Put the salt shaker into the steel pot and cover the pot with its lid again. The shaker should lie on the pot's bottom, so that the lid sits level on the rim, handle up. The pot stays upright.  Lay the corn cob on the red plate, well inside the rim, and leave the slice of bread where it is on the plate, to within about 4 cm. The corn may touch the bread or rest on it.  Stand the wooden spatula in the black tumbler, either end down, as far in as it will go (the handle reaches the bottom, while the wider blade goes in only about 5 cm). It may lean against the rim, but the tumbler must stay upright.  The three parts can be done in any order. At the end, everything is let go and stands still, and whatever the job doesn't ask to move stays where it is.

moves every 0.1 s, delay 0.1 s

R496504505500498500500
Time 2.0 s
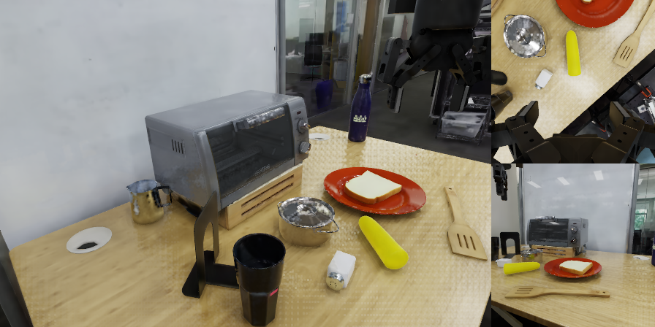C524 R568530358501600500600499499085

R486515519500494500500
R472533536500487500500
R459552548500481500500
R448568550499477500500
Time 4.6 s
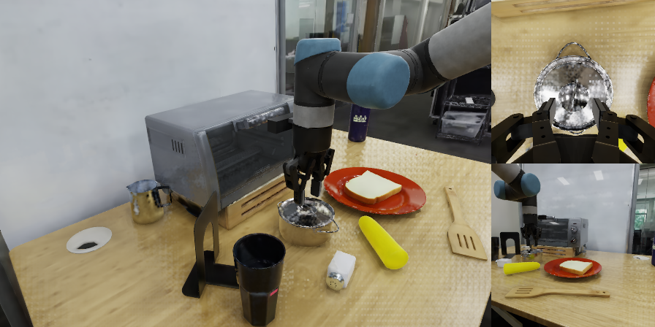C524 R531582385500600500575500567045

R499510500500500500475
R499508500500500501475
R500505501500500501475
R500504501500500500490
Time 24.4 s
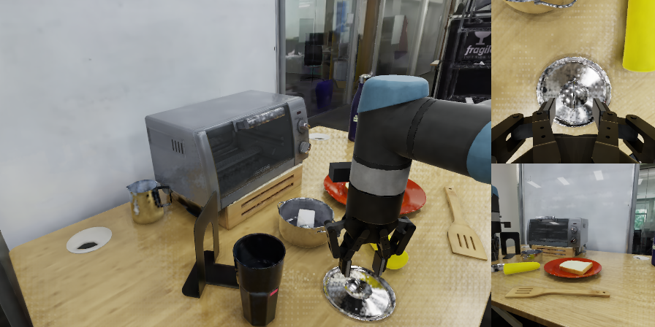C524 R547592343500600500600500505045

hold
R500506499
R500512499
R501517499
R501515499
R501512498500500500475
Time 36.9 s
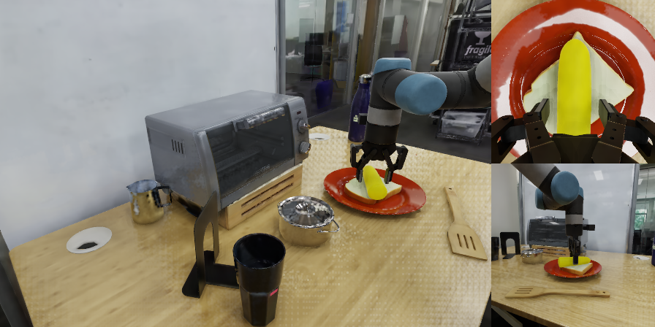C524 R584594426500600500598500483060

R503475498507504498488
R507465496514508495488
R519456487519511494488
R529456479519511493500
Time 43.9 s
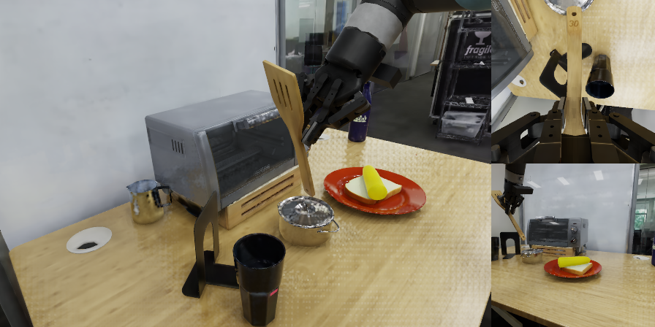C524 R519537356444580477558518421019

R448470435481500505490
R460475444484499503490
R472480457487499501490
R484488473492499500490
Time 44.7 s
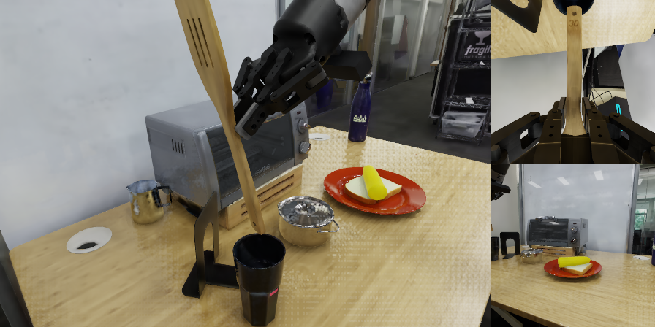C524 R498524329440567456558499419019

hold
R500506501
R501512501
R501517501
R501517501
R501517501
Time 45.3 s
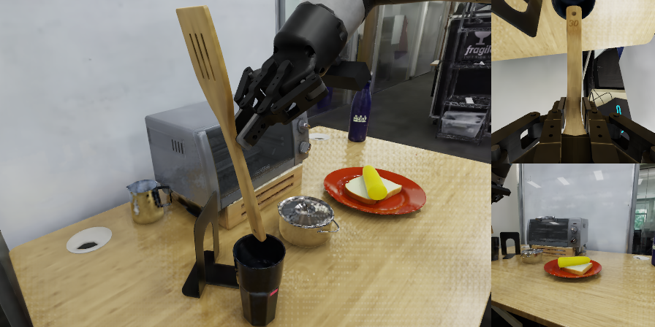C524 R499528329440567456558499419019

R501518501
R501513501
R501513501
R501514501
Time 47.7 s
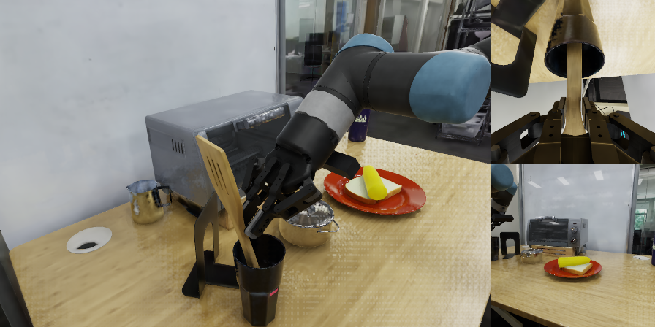C524 R500560330440567456558499419019

R501508500
R501507500
R501505500
R500503500500500500531
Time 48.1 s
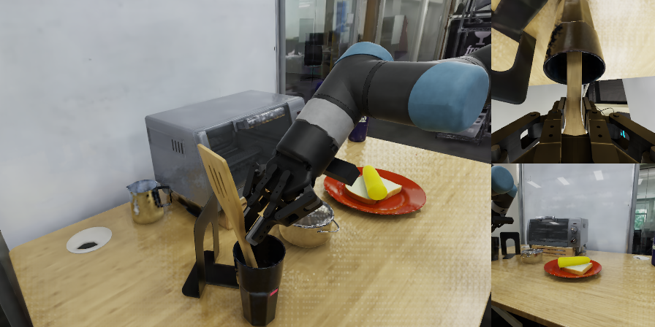C524 R500562330440567456558499419019

R501502500500500500531
R501502500500500500531
R501501499500500500522
R500501500500500500510
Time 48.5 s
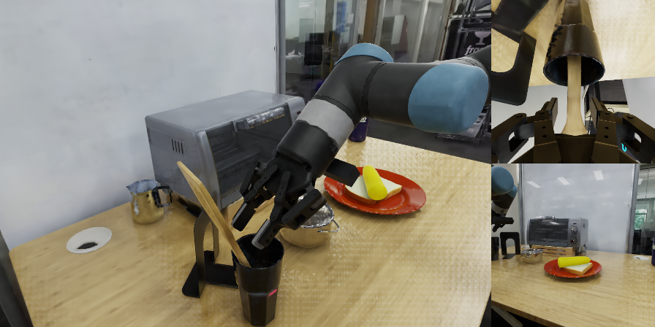C524 R500563330440567456558499419045

R501500500
R504496502
R507492505
R516482512500500500535
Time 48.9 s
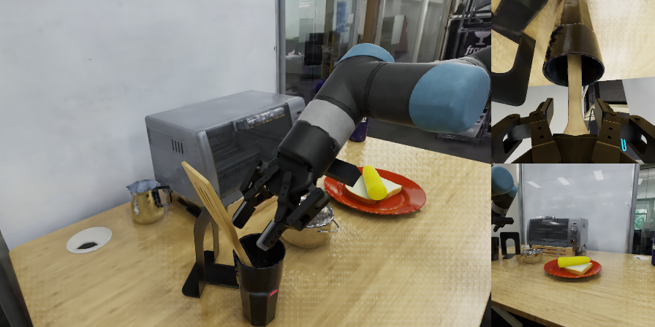C524 R501562330440567456558499419050

R522474517500500500535
R529465522501500500534
R531463523501500500521
R529466522501500501509
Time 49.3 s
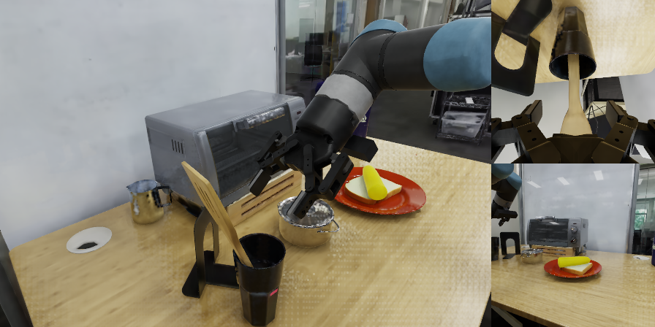C524 R509554336441567456558498419081

R524472518
R513484511
R505492505
R500498501
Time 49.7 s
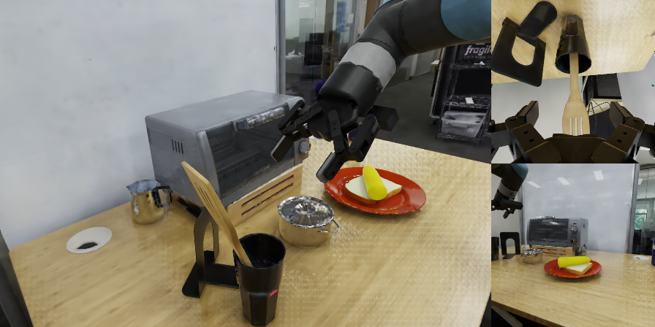C524 R517545342440567456558499419085

R500498501
R500498501
R500498501
hold
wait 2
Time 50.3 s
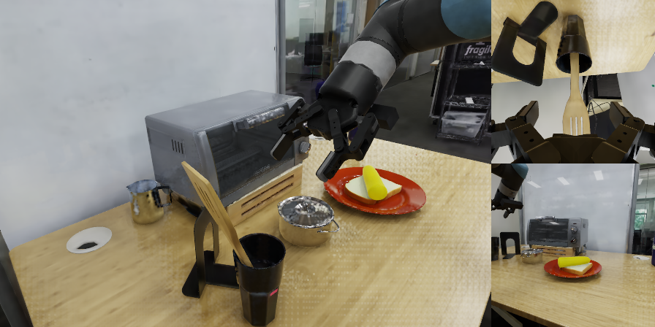C524 R517545342440567456558499419085

hold
hold
hold
hold
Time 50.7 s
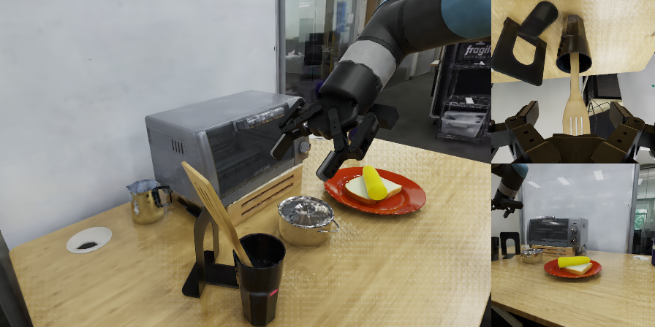C524 R517545342440567456558499419085

hold
hold
hold
hold
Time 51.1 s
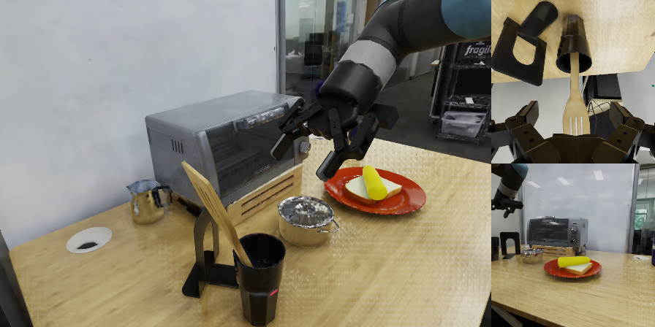C524 R517545342440567456558499419085

hold
hold
hold
hold
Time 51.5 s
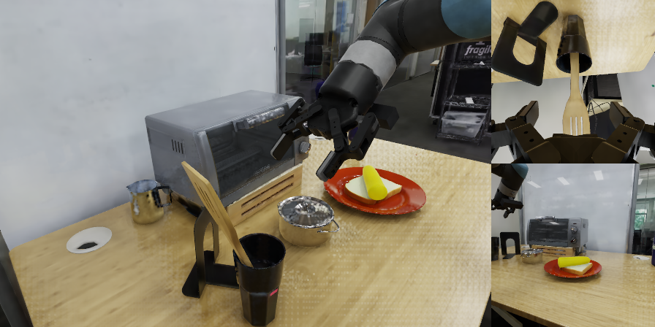C524 R517545342440567456558499419085

done
